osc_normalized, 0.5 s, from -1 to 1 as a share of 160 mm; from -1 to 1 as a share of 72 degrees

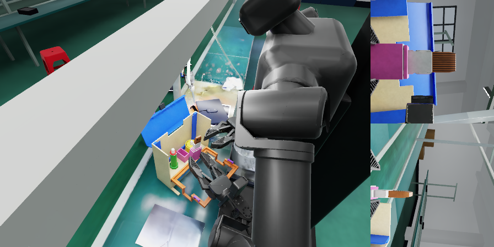R 169 54 235, 50 86 9, 86 -51 9, 35. L 199 102 176, 84 -50 22, -50 -86 -8, 40. Camera 47 545 788, 29 -67 -69, -92 -40 0

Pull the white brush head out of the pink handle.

[0.077, 0.080, 0.022, 0.004, 0.006, 0.008, 0.34, 0.000, 0.000, 0.000, 0.000, 0.000, 0.000, 0.48]
